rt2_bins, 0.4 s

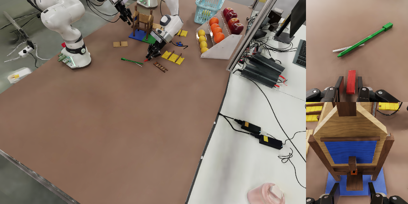R 95 -12 100, 64 8 -77, 12 -99 0, 48. L 400 -244 23, -35 -65 -67, -87 49 -2, 27. Camera 861 -1141 862, -23 53 -82, 88 47 6

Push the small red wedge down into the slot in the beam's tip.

0 128 128 128 128 128 128 117 127 128 125 128 128 128 175
